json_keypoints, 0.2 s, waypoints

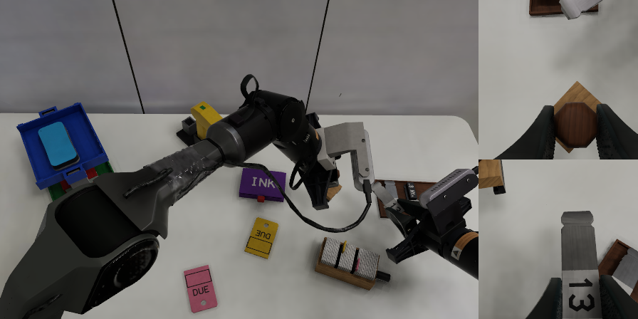R 330 -272 78, 78 36 -52, 50 -84 18, 21. L 374 -147 130, 14 -51 -85, -98 2 -17, 24. Camera -2 20 688, 59 -1 -80, -2 -100 0
{"right": {"points": [236.8, -314.3, 140.7, 319.6, -254.2, 74.8, 340.5, -289.1, 82.1]}, "left": {"points": [356.8, -86.6, 231.8, 352.2, -147.0, 125.9, 395.2, -147.8, 133.6]}}

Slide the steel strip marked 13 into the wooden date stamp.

{"right": {"points": [231.5, -297.3, 133.4, 311.0, -233.7, 69.1, 323.2, -249.3, 71.8]}, "left": {"points": [354.4, -88.8, 232.4, 361.7, -149.4, 128.6, 381.3, -149.8, 132.1]}}
